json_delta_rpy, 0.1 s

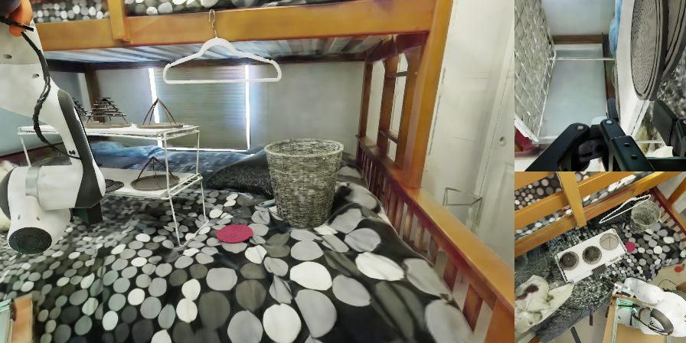R 487 -236 293, 97 -25 -1, 0 4 -100, 38. Camera -498 -238 587, 77 -56 -31, -60 -80 -2

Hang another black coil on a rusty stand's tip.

{"arm": {"position": {"x": 1.2, "y": -0.4, "z": 0.1}, "rotation": {"roll": -0.1, "pitch": 0.0, "yaw": 0.2}}}
